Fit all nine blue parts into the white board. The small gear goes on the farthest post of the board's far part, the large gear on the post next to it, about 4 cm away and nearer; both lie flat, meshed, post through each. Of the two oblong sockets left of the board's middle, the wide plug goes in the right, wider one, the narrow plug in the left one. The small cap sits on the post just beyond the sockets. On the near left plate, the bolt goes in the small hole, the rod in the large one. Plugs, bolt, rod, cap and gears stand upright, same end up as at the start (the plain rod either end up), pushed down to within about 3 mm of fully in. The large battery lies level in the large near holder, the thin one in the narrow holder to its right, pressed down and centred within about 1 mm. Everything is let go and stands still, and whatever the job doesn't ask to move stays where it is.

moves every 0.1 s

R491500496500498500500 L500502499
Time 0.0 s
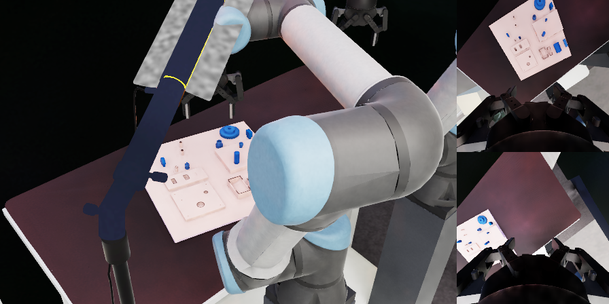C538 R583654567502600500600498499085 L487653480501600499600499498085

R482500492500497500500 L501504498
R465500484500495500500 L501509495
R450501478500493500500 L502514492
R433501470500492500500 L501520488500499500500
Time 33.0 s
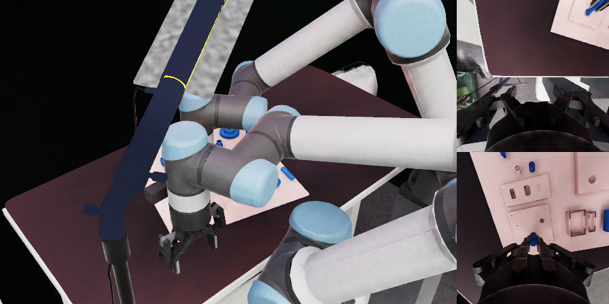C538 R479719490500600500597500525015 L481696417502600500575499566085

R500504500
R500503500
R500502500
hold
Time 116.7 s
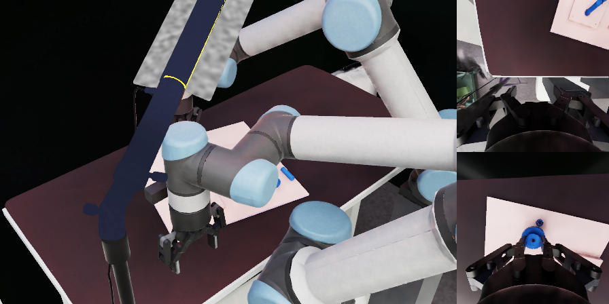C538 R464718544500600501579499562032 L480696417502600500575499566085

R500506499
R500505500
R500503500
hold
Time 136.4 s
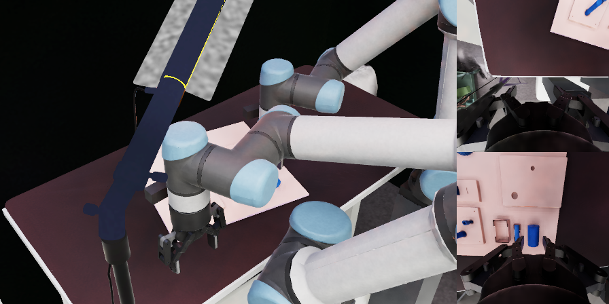C538 R525718513500600500589500546044 L480696417502600500575499566085

R501515500
R500516500
R500517500
R500514500
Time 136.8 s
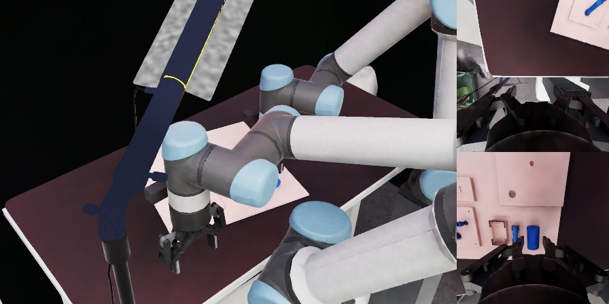C538 R526721513500600500589499546044 L480696417502600500575499566085

R500512500
R500508500
R499504500
R499502500
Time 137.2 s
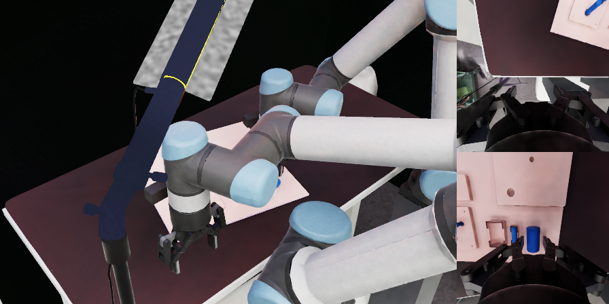C538 R526724513500600500589499546044 L480696417502600500575499566085

hold
hold
hold
R499500500500500500460
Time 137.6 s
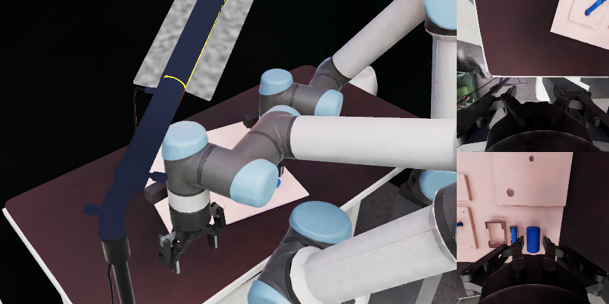C538 R525724513501600500589499545044 L480696417502600500575499566085

R499499500500500500460
R499499500500500500460
hold
R500500500500500500469
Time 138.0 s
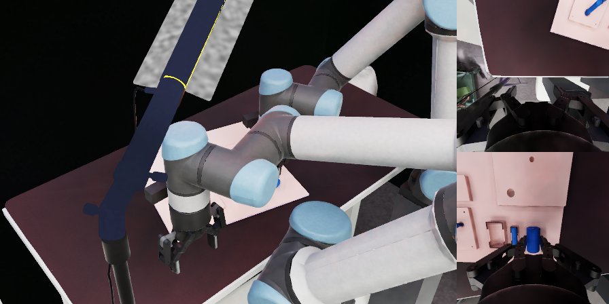C538 R525724513500600500589499545031 L480696417502600500575499566085

R500500500500500500470
R500500500500500500470
R497491499
R494482497
R478477492
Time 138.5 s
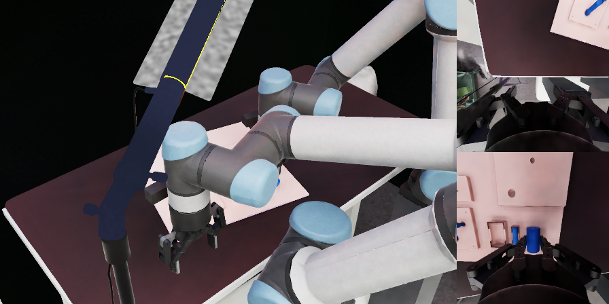C538 R525723513501600500589499545031 L480696417502600500575499566085

R463474486
R451479482500501501490
R443485479
R447493480
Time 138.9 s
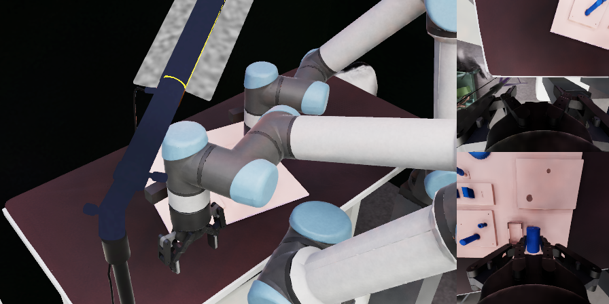C538 R514717509500600500589500545031 L480696417502600500575499566085

R452499482
R466502487500501500490
R478504491
R488503495
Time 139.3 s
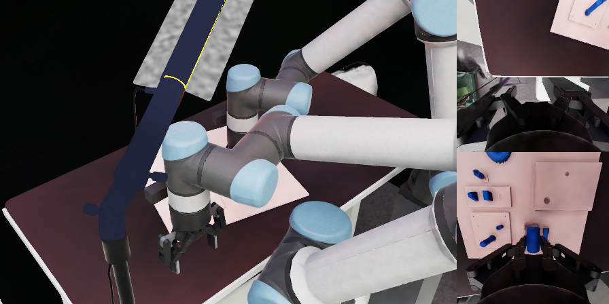C538 R505717506500600500590500544031 L480696417502600500575499566085

R494503498
R498502499
hold
hold
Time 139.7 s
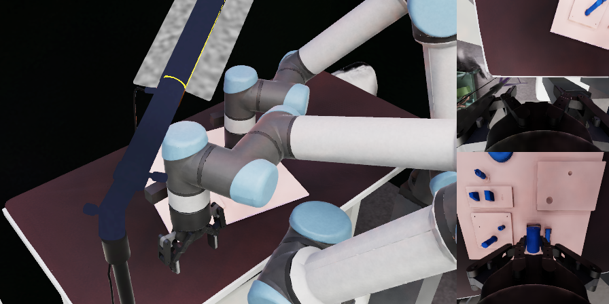C538 R504718505500600500590500544031 L480696417502600500575499566085

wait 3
R500501500
R500502500
R500503500
R501503500
R501504500
R501505500
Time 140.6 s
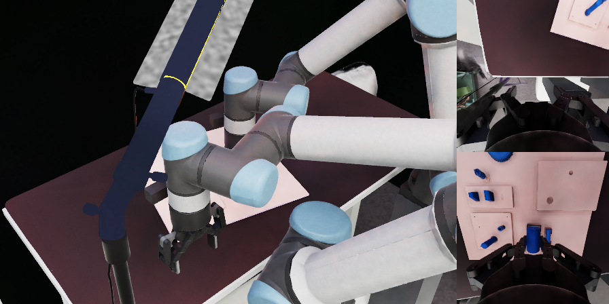C538 R504718505500600500590500544031 L480696417502600500575499566085

R501505500
R502506500
R502505500
R502504500
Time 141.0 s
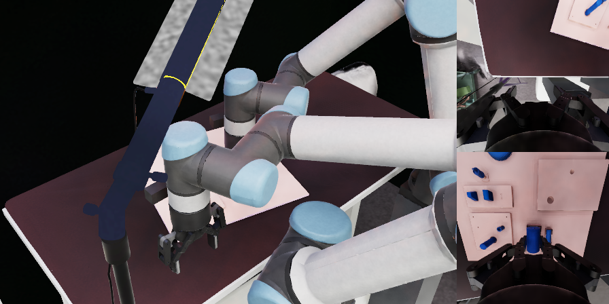C538 R504719505500600500590500544031 L480696417502600500575499566085

R502503500
R501502500
hold
hold
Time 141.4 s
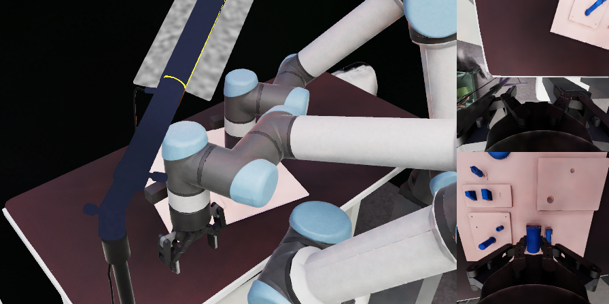C538 R504720505500600500590500544031 L480696417502600500575499566085

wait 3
R500502500
R501505501
R500507501
R500509501
R500508501
R500507500
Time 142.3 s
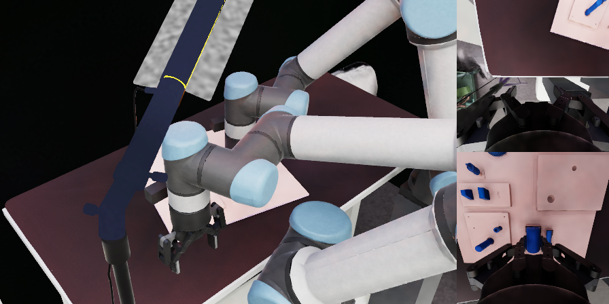C538 R504722506500600500590500544031 L480696417502600500575499566085

R500505500
R499504500
R499502500
hold
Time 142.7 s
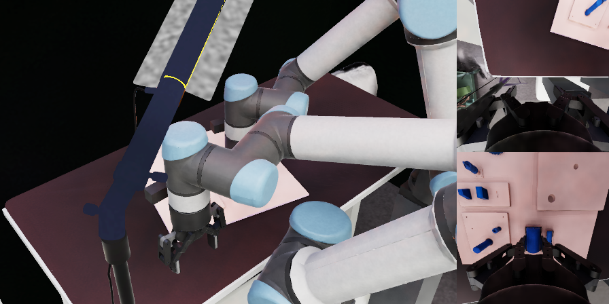C538 R504723506500600500590500544031 L480696417502600500575499566085

hold
hold
hold
R499500500500500500514
R499500500500500500508
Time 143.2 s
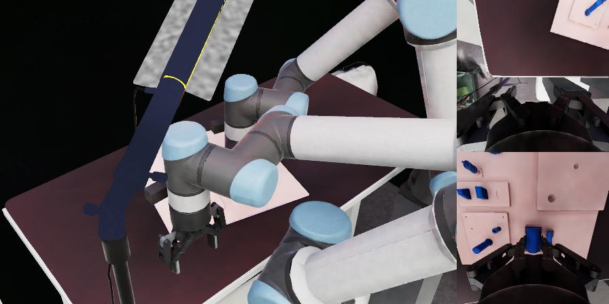C538 R504723506500600500590500544031 L480696417502600500575499566085

R499491500500500500540
R499482500500500500540
R499465500500500500540
R499451500500500500540
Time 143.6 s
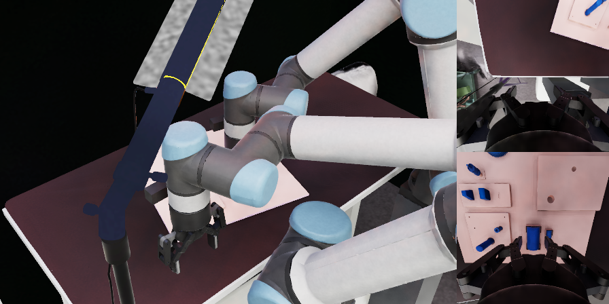C538 R504720506501600500590499544061 L480696417502600500575499566085

R498433501500500500532
R498420501500500500517
R496413502500500500511
R494410503500500500506
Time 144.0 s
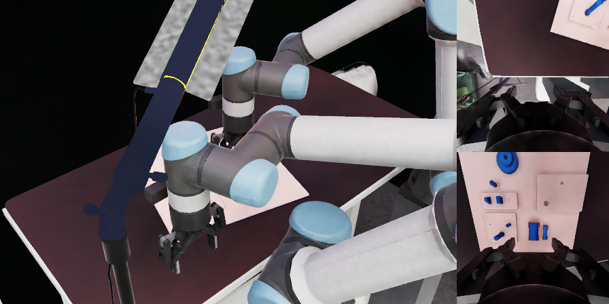C538 R503703506501600500590499544085 L480696417502600500575499566085

R491416504
R488424506
R484442508
R481458510
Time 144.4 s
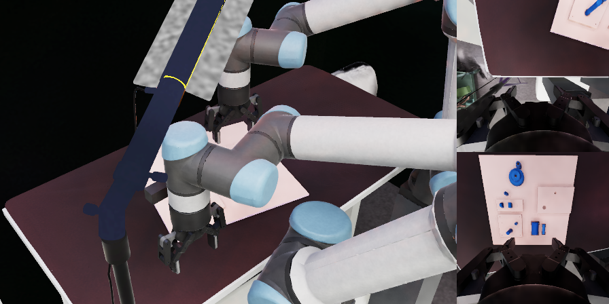C538 R500686507501600500590499544085 L480696417502600500575499566085

R484473509
R487484507
R492491505
R496496503
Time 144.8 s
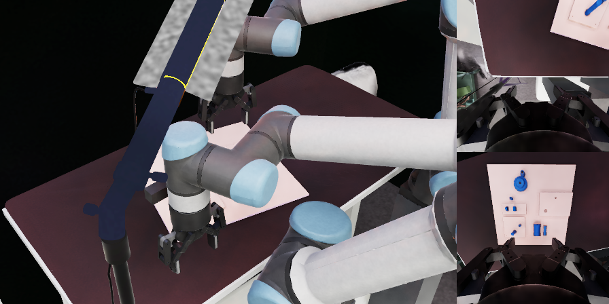C538 R497681509501600500590499544085 L480696417502600500575499566085

R498498502
R500499502
hold
hold
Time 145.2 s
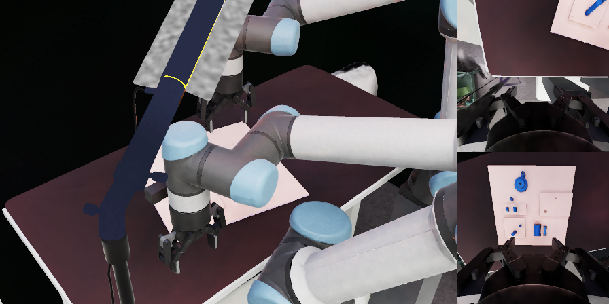C538 R496681509501600500590499544085 L480696417502600500575499566085

hold
hold
hold
hold
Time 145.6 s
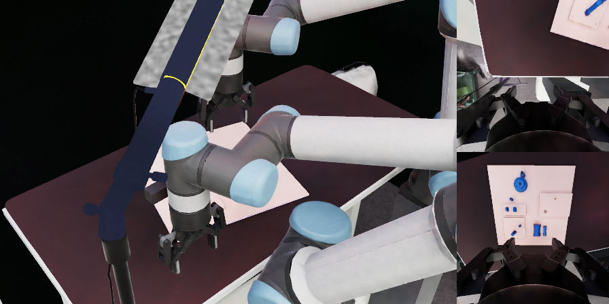C538 R496681509501600500590499544085 L480696417502600500575499566085

hold
hold
hold
hold
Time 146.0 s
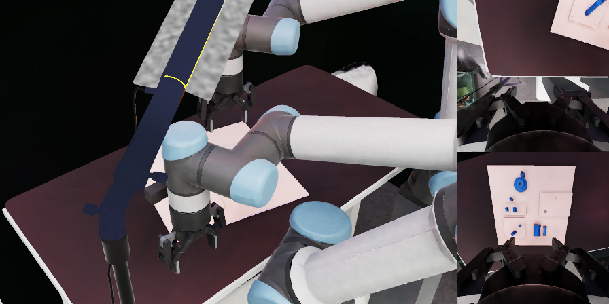C538 R496681509501600500590499544085 L480696417502600500575499566085

hold
hold
hold
hold
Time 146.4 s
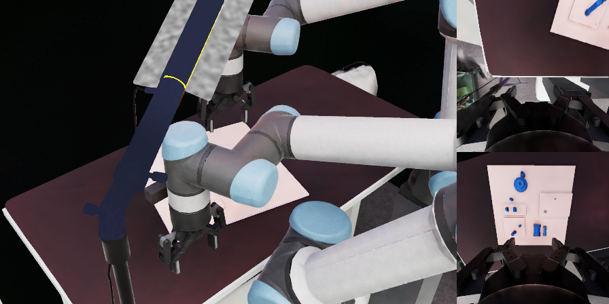C538 R496681509501600500590499544085 L480696417502600500575499566085

done
